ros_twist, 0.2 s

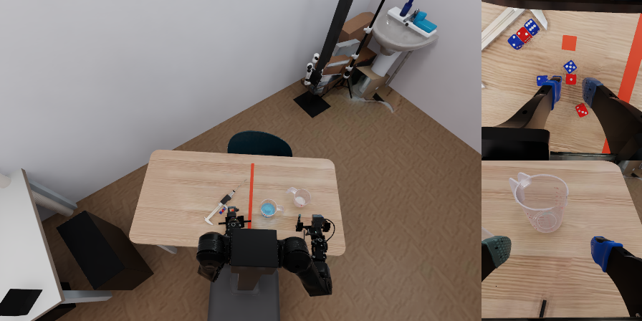R 238 -304 101, 87 3 -49, 3 -100 1, 95. L 221 87 34, 45 6 -89, 13 -99 0, 27. Camera -121 39 1347, 47 2 -88, 5 -100 0

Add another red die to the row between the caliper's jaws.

right_twist: {linear: {x: 0.000, y: 0.000, z: 0.000}, angular: {x: 0.00, y: 0.00, z: 0.00}}
right_gripper: {position: 0.095}
left_twist: {linear: {x: -0.003, y: 0.007, z: -0.051}, angular: {x: 0.00, y: 0.02, z: 0.00}}
left_gripper: {position: 0.028}
